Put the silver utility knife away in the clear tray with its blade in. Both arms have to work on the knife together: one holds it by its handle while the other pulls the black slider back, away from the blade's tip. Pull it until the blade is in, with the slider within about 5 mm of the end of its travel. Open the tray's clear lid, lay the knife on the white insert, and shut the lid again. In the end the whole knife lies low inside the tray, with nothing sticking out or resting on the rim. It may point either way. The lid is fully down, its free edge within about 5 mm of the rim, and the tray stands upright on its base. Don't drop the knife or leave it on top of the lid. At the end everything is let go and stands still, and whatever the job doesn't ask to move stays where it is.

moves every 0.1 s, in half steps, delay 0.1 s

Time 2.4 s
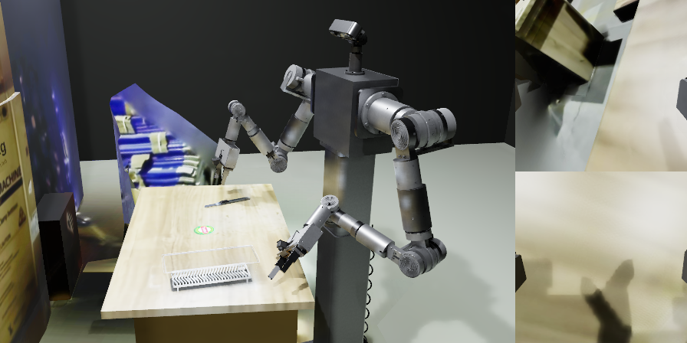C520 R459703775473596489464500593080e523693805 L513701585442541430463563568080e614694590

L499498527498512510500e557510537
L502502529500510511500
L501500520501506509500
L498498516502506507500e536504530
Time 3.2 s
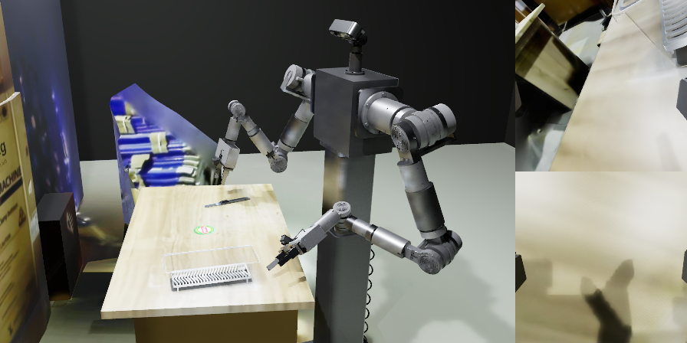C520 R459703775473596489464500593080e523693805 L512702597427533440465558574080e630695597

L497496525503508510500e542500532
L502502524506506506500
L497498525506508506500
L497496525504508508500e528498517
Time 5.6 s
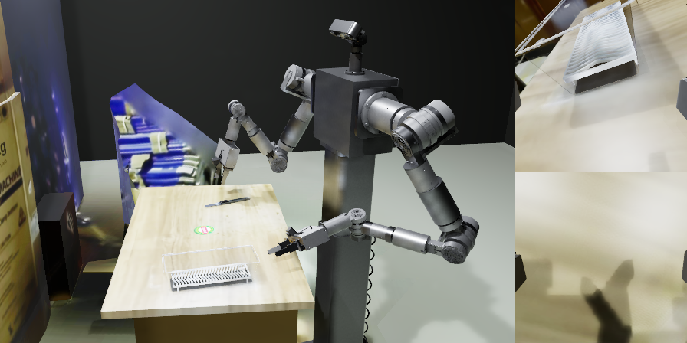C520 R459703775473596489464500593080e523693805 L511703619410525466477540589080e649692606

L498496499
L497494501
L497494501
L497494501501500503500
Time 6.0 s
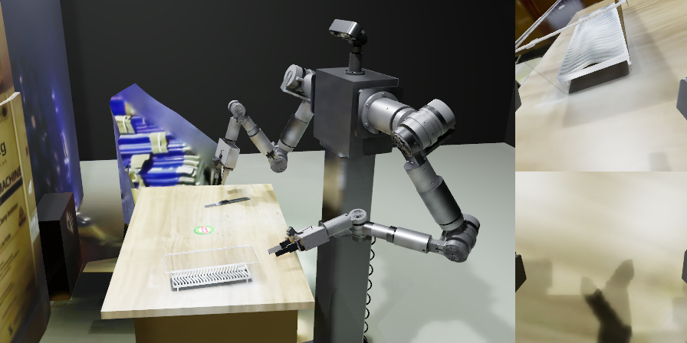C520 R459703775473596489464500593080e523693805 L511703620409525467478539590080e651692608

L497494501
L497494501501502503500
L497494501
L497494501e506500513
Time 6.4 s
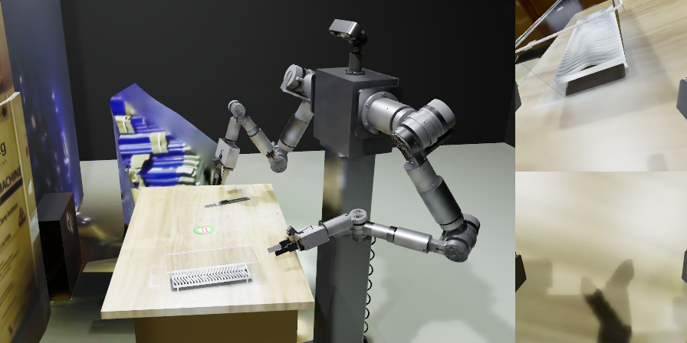C520 R459703775473596489464500593080e523693805 L511703621409525468479537590080e651692608

L496494499e505500515
L497494497
L497492497
L497494497
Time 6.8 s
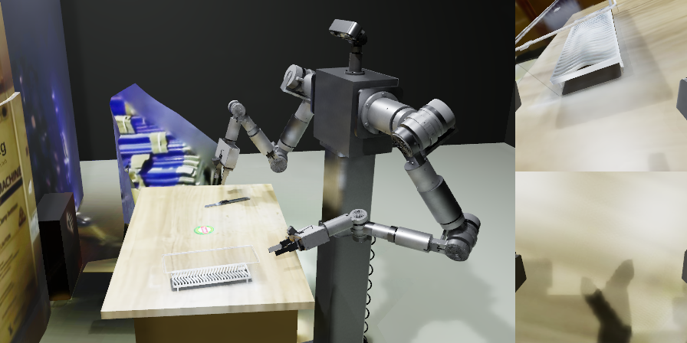C520 R459703775473596489464500593080e523693805 L511703622408525469479537590080e652692609

L499496497
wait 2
L497490509502498501460
L493484519502496501460
L488492510502496501460
L481500500502498501460
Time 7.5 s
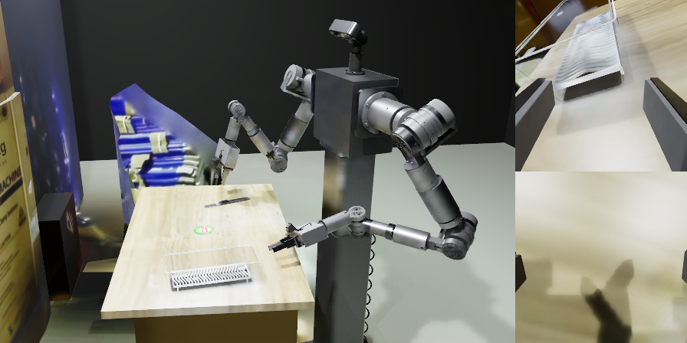C520 R459703775473596489464500593080e523693805 L510701623409525467477537590038e651692612

L479502493500500500470
L477504492500500500489
L477504492e485506505
L477504492
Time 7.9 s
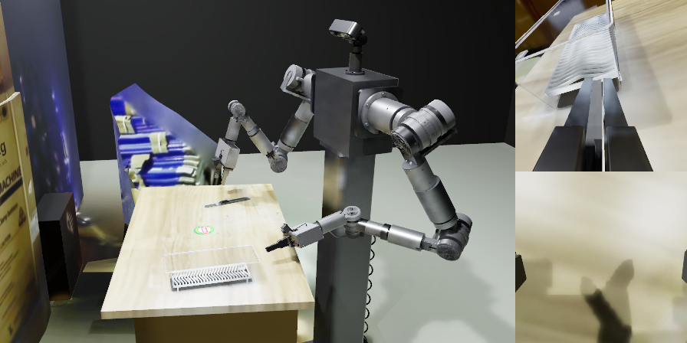C520 R459703775473596489464500593080e523693805 L506702622409525467477536590000e647694613

L478506490
L478504490
L480502491
L479504493
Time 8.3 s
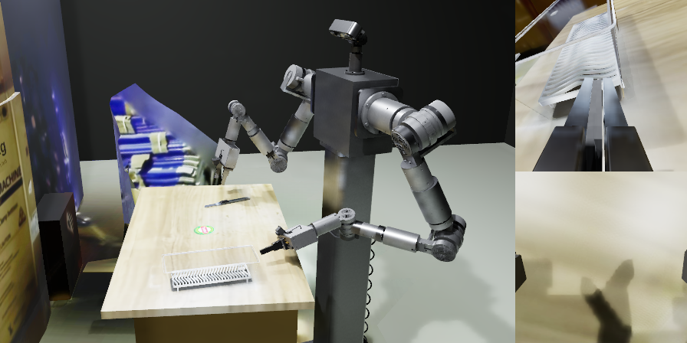C520 R459703775473596489464500593080e523693805 L502703621409525467477536590000e644695613

L481504493
L483502494
L487502495
L489502494
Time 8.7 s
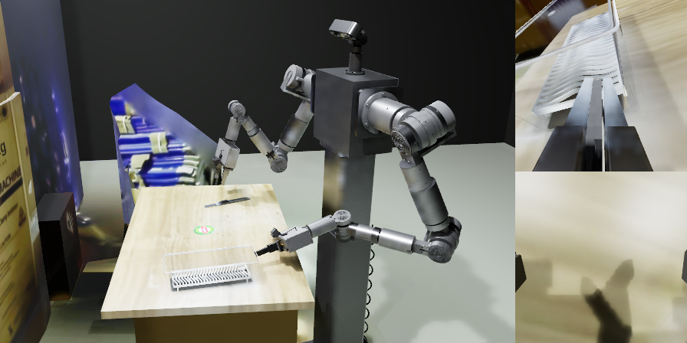C520 R459703775473596489464500593080e523693805 L498704619409525467477536590000e640696613

L491502495
L491500497
L492494499
L494486500e488502491
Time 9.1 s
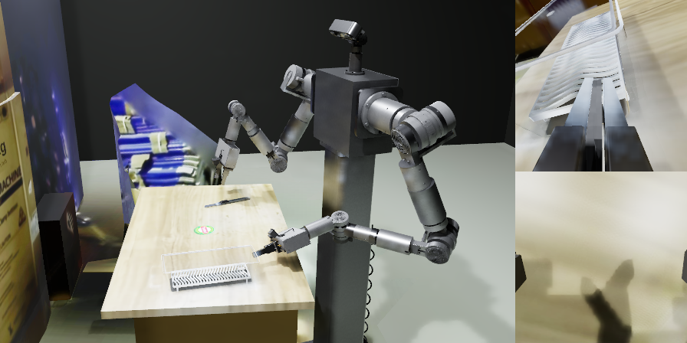C520 R459703775473596489464500593080e523693805 L496705619409525467477536590000e638696612

L494486498e489502490
L494486498
L496490499
L496490499
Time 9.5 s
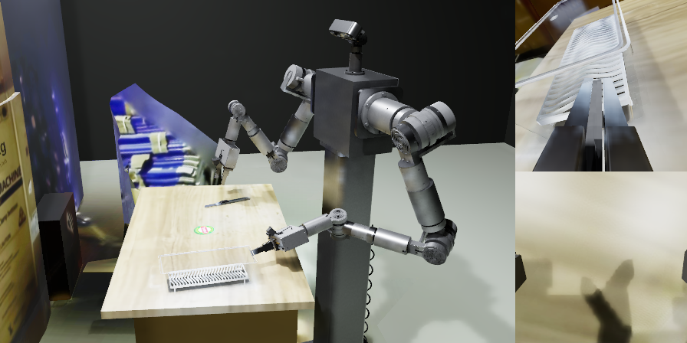C520 R459703775473596489464500593080e523693805 L495702618409525466476536590000e637696612

L497488497497500503500
L498484495492498504500
L498482495490496505500
L498478495491496507500
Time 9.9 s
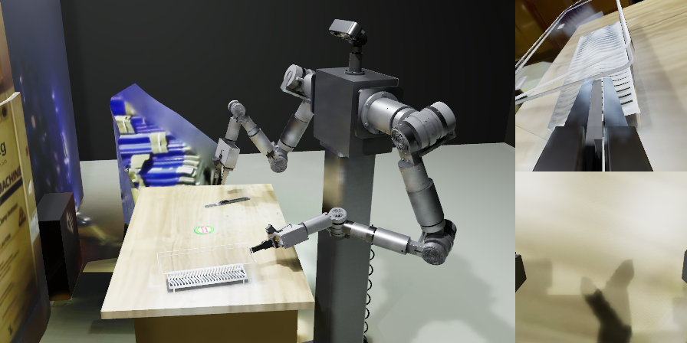C520 R459703775473596489464500593080e523693805 L494699617409522464475539588000e636697612

L498480493491496507500
L499480491489496507500
L498478489487496508500
L498478487487496508500
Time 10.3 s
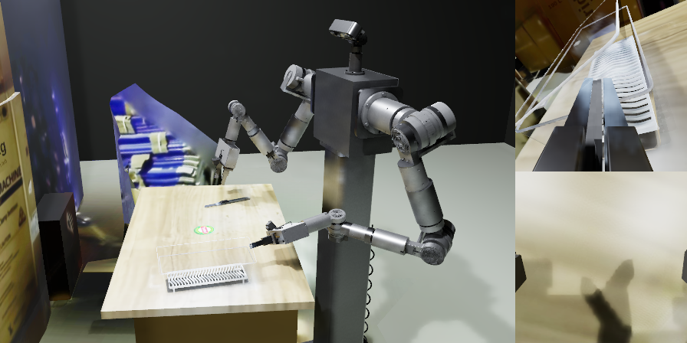C520 R459703775473596489464500593080e523693805 L494695616409514461470545584000e635697612

L500476483492496505500
L500472481
L500470477
L501470473502498501500e494500481
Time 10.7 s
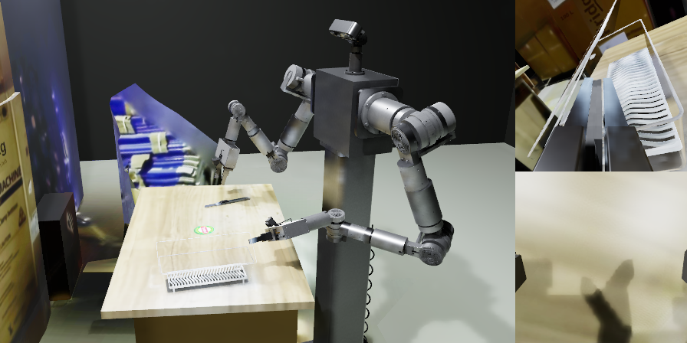C520 R459703775473596489464500593080e523693805 L494689613410509458467547582000e634697611

L503474469501496503500
L503474469499496504500
L505480470499494502500
L505486474
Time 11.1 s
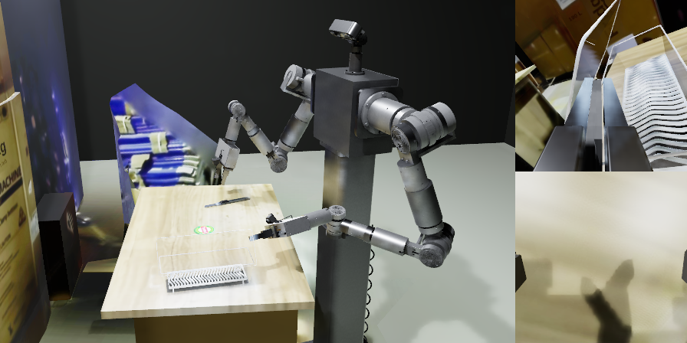C520 R459703775473596489464500593080e523693805 L494684607411508456464546581000e633697608

L505490481499496502500
L506492479499496502500
L504492476501494503500e496498482
L503492480e493498483
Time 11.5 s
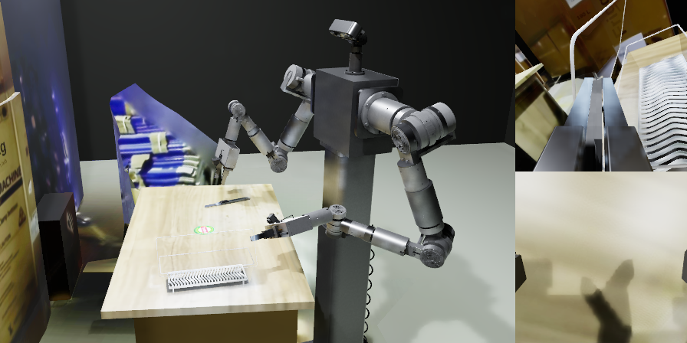C520 R459703775473596489464500593080e523693805 L495682602412507453461546580000e633697607

L503492480499496502500
L505496474499494504500
L504496476499494504500
L505498474499494502500
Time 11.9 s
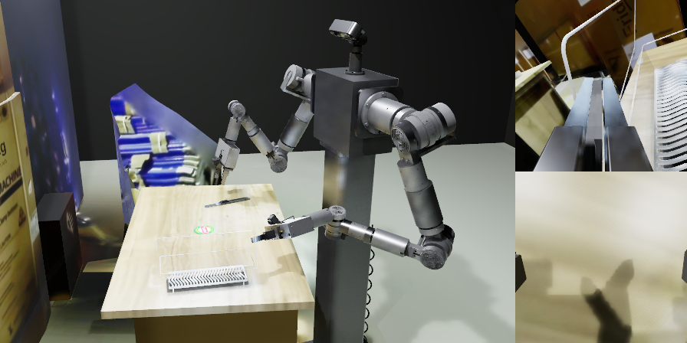C520 R459703775473596489464500593080e523693805 L496681597414505449457545578000e633696605

L506500472501494503500
L506500479
L505502481499494502500e495498485
L504504478499492502500e492498487
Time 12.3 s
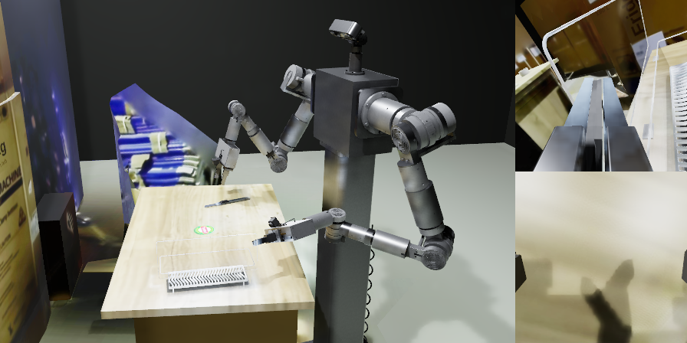C520 R459703775473596489464500593080e523693805 L497681592416504446453544576000e633696604

L501502485
L502500490499498502500
L502500494
hold
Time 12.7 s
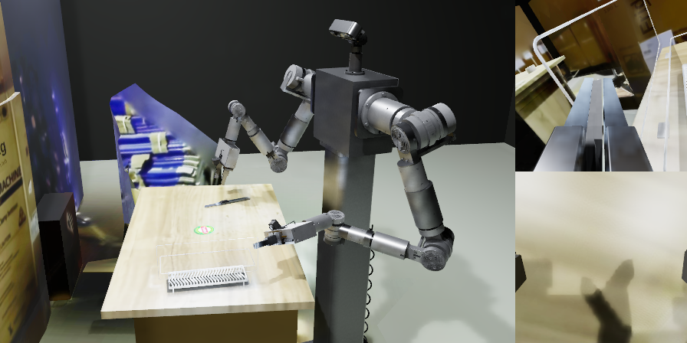C520 R459703775473596489464500593080e523693805 L498681589418503443450544575000e632696602

L504496512
L507492522
L508492524
L508494520
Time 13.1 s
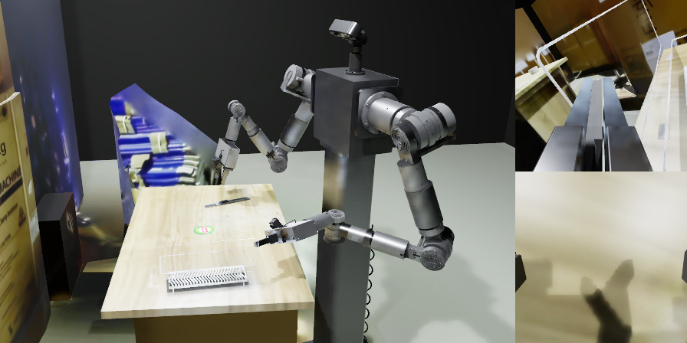C520 R459703775473596489464500593080e523693805 L499680591418502443450544574000e632696603

L478476513502500501540
L449454511500500500540
L436440511501500503540e414510514
L436440511501500503540e409506512
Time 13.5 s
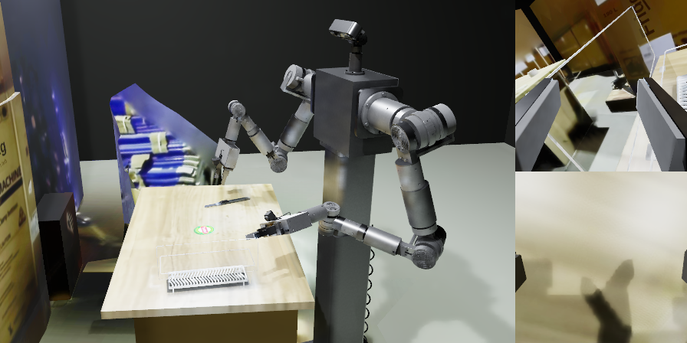C520 R459703775473596489464500593080e523693805 L493675594418503443450545574045e625697608

L443444511499500502529
L450454510501500503507
L454458509
L455458507
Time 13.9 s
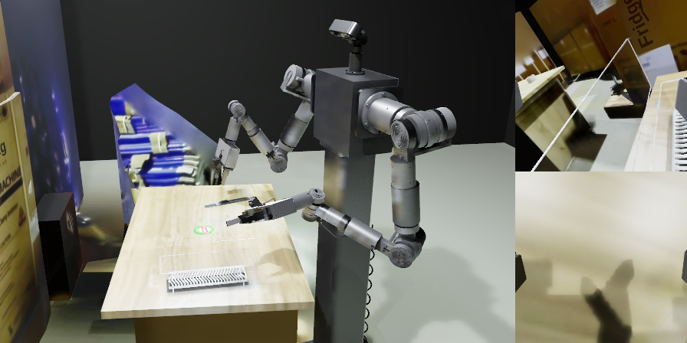C520 R459703775473596489464500593080e523693805 L482665596418503443450544574079e610698611

L459460507
L461462507
L477476505e460492492
L493490502e481496487
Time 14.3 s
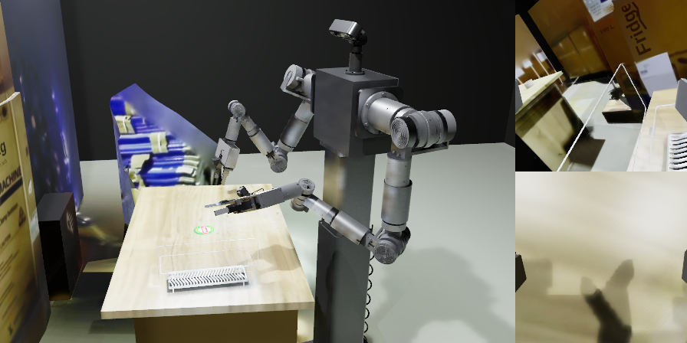C520 R459703775473596489464500593080e523693805 L474658598418503443450544574079e599697614

L498496499
hold
hold
R499498485499498497500e491498497
R499494449496494494500e467490490
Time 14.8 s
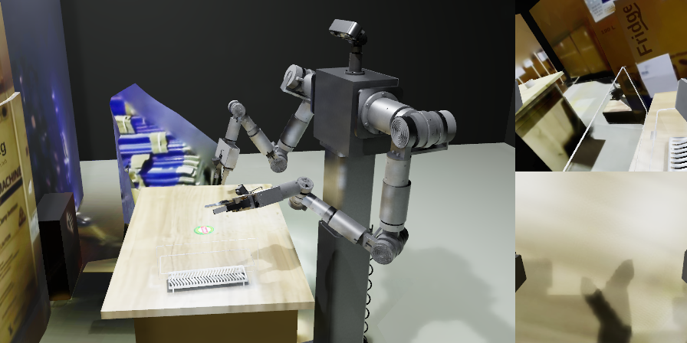C520 R459703775473596489464500593080e522692805 L473657597418503443449544574079e597696612

R500486411493488489500e440480483
R503480393495484483500e415468478
R508478396502486482500e403456475
R510476412511490481500e396446475
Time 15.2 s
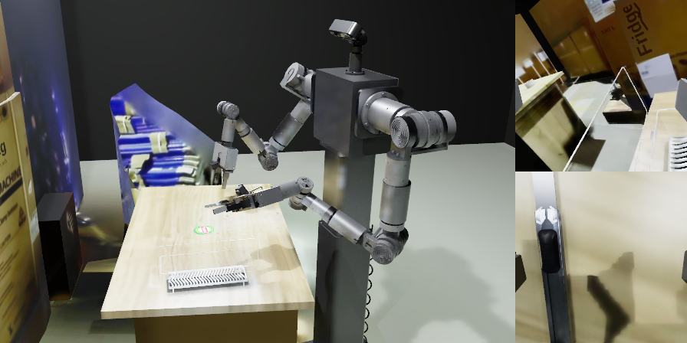C520 R461701756485598484457508590080e510688802 L473657597418503443449544574079e597696612

R507476439519494481500e398440476
R501478467522498487500e413440481
R497480486519500490500e434450489
R495488496512502496500e462468495
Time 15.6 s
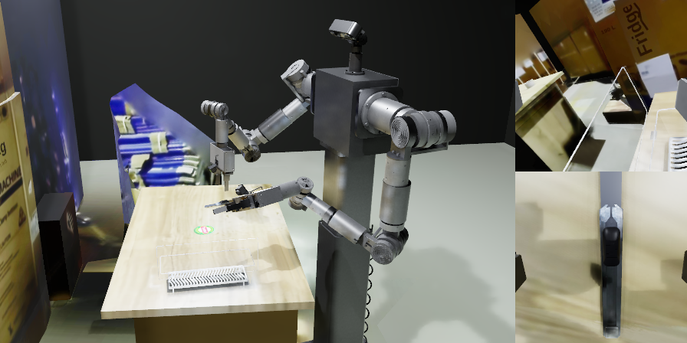C520 R464698745499600496456503590080e492677797 L473657597418503443449544574079e597696612

R494494498e484486498
hold
hold
hold
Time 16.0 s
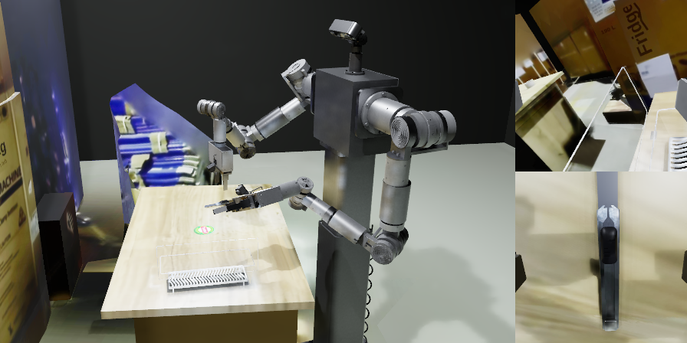C520 R463696745500600500457500590080e488674797 L473657597418503443449544574079e597696612

hold
R497532503e514512516
R495592507500498500500e539536540
R502606513e545538546
R507560515e527522527
R504516508
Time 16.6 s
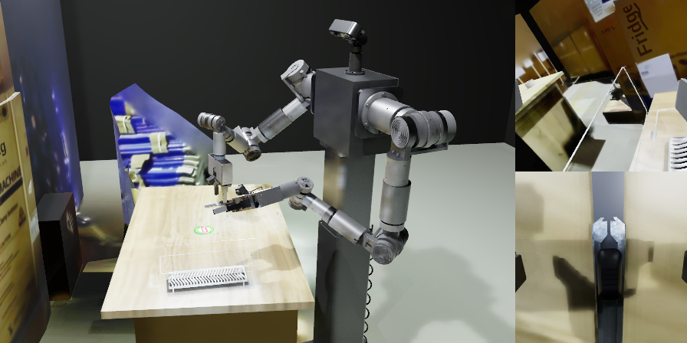C520 R463711745500600499456500590080e493679803 L473657597418503443449544574079e597696612

hold
hold
hold
R500502500500498500460
R500504500500498500460
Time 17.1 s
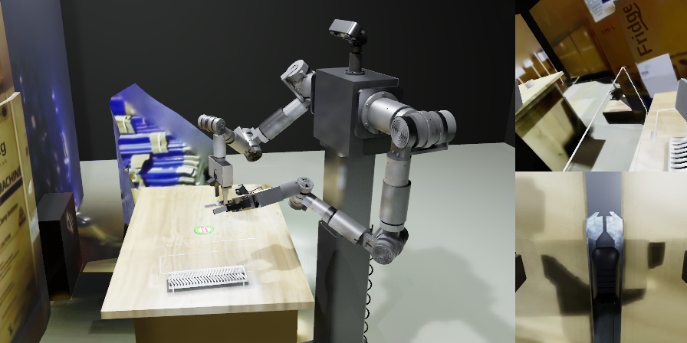C520 R463712746500600500455500590071e494679804 L473657597418503443449544574079e597696612

R500506500500500500477
R500506500500500500493
R499506502
R497504501e491494512
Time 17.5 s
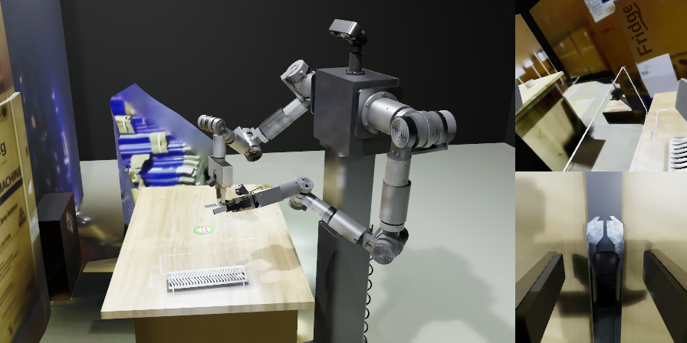C520 R463712746500600500455500589040e494679804 L473657597418503443449544574079e597696612

R498504499e490492511
R497504503
R499506502
R499506502
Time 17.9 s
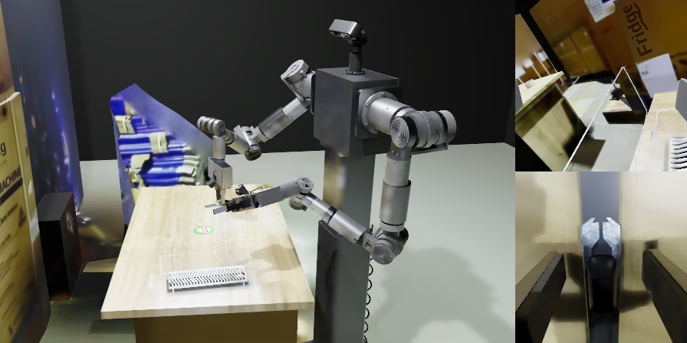C520 R462714746500600500455500589039e494679806 L473657597418503443449544574079e597696612

R498504499
R498504499
R500504500
R500506500
